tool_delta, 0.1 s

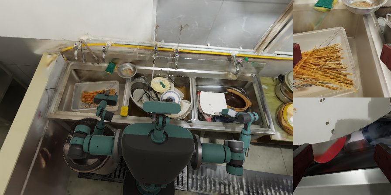R 602 1209 486, -18 90 40, 90 31 -30, 60. L -256 1139 629, 6 59 81, 99 4 -11, 80. Camera 1464, 1 89 46, 100 -2 0

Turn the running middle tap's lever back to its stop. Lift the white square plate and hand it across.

R526530497512484525491 L561537487498506499494
